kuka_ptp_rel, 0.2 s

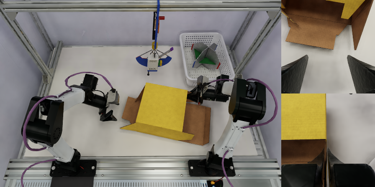R joints -13 113 57 -29 -80 -85, 348 -222 70, 24 96 -17, 97 -24 -1, 3. L joints -13 94 49 -31 56 72, 261 126 70, -4 -83 -55, -100 4 1, 83. Camera -167 1 954, 51 1 -86, 0 -100 -1

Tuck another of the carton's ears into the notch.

R: GRIP(0.0)
L: PTP_REL {A1 0.04, A2 -1.53, A3 -1.41, A4 -0.02, A5 -0.40, A6 -0.29}
L: GRIP(83.9)
